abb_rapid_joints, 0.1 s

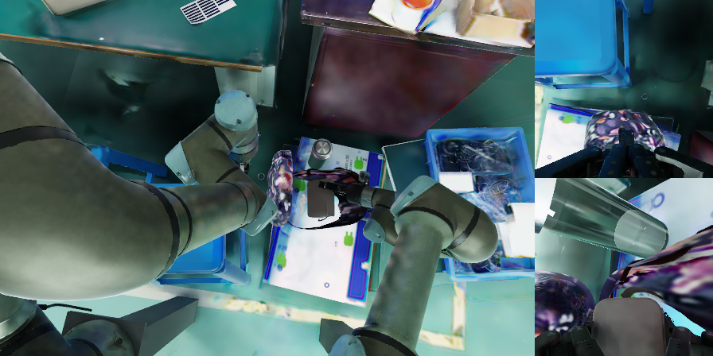R joints 63 26 62 -165 -38 151, 560 -196 193, 23 77 -60, 6 -62 -78, 62. L joints 52 -50 118 -158 -91 47, 486 92 649, 0 0 -100, 99 11 0, 1. Camera 230 1 1530, 24 3 -97, 14 -99 1
T_ROB_R: MoveAbsJ [63.4,26.1,61.5,-165.3,-37.6,150.9], vmax, fine, tool0;
T_ROB_R: g_MoveTo 62.2;
T_ROB_L: MoveAbsJ [52.0,-50.3,118.4,-158.3,-90.7,46.7], vmax, fine, tool0;
T_ROB_L: g_MoveTo 0.9;

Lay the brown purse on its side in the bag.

T_ROB_R: MoveAbsJ [62.7,26.9,59.7,-161.2,-35.9,149.1], vmax, fine, tool0;
T_ROB_R: g_MoveTo 25.6;
T_ROB_L: g_MoveTo 0.0;
